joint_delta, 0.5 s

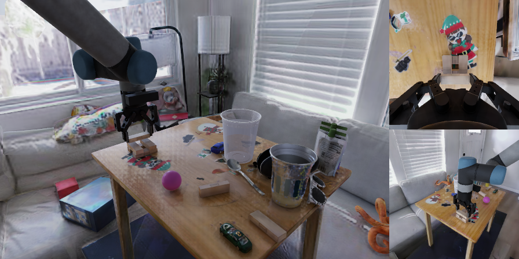R joints -172 -69 111 -133 -90 108, 524 211 51, 1 0 -100, -99 17 -1, 72. Camera 126 -455 388, 65 66 -39, 71 -71 -2

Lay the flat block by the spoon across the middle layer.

R499506500500501499513
